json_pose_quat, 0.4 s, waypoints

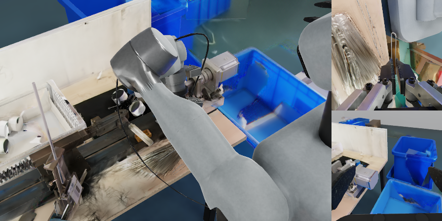R 420 -457 392, 89 36 -27, 38 -93 -1, 100. L 405 42 104, -39 14 -91, -91 7 40, 4. Camera -205 541 1077, 56 -40 -72, -58 -81 0
{"right": {"position": [0.420, -0.457, 0.392], "rotation": [0.118, -0.781, -0.151, -0.594], "gripper": 0.100}, "left": {"position": [0.405, 0.042, 0.104], "rotation": [0.098, 0.656, -0.724, -0.187], "gripper": 0.004}}

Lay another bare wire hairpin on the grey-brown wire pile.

{"left": {"position": [0.401, 0.047, 0.056], "gripper": 0.000}}
